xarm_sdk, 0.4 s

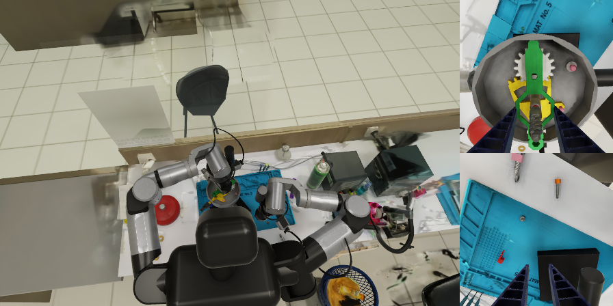R 249 -199 171, 0 0 -100, -50 87 0, 25. L 376 -22 228, 3 -6 -100, -85 -53 1, 45. Camera -83 -35 1323, 50 -3 -86, -11 -99 -2
right.set_servo_cartesian([249.1, -199.2, 171.0, 179.9, -0.1, -150.0])
right.set_gripper_position(209)
left.set_servo_cartesian([375.9, -22.1, 228.3, 179.3, -3.9, -57.8])
left.set_gripper_position(373)

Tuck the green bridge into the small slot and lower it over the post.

right.set_servo_cartesian([249.2, -199.2, 170.8, 179.9, -0.1, -150.0])
right.set_gripper_position(216)
left.set_servo_cartesian([378.7, -26.5, 225.4, 179.3, -4.5, -57.3])
left.set_gripper_position(0)
